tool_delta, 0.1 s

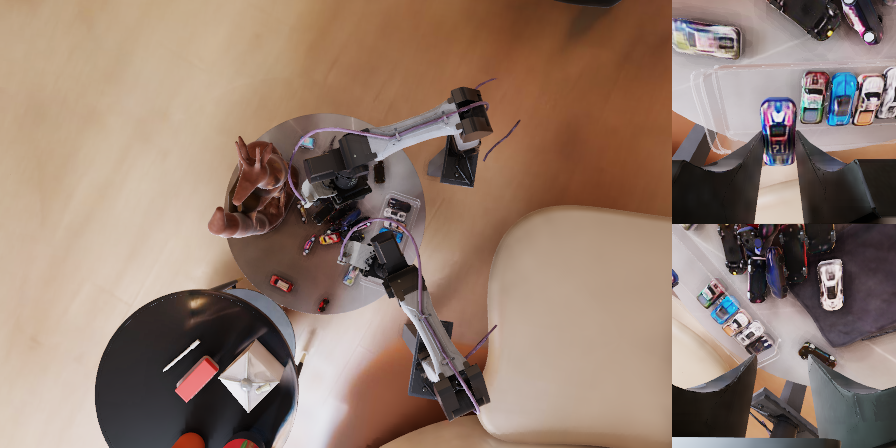R 36 1144 136, -7 93 -37, -48 30 83, 47. L 116 1209 -53, -28 95 17, 32 -7 94, 27. Camera 1290, -1 100 4, 100 1 0

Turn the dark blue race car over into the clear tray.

R498506505497498500499 L497497509502500500473
